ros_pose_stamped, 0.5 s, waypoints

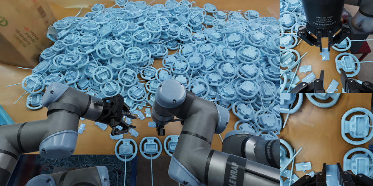R 252 -81 94, 0 0 -100, -100 0 0, 23. L 243 29 154, -5 -67 -74, -100 7 0, 36. Camera 78 -1 750, 45 0 -89, 0 -100 0
right_pose: {position: {x: 0.2525, y: -0.0813, z: 0.0942}, orientation: {x: 0.707, y: -0.708, z: -0.002, w: 0.001}}
right_gripper: {position: 0.0234}
left_pose: {position: {x: 0.2431, y: 0.0289, z: 0.1543}, orientation: {x: 0.638, y: -0.681, z: 0.246, w: 0.264}}
left_gripper: {position: 0.0364}

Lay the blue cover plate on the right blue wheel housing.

right_pose: {position: {x: 0.1980, y: -0.1306, z: 0.0779}, orientation: {x: 0.706, y: -0.708, z: -0.001, w: 0.001}}
right_gripper: {position: 0.0000}
left_pose: {position: {x: 0.2441, y: 0.0294, z: 0.1550}, orientation: {x: 0.638, y: -0.681, z: 0.246, w: 0.262}}
left_gripper: {position: 0.0362}
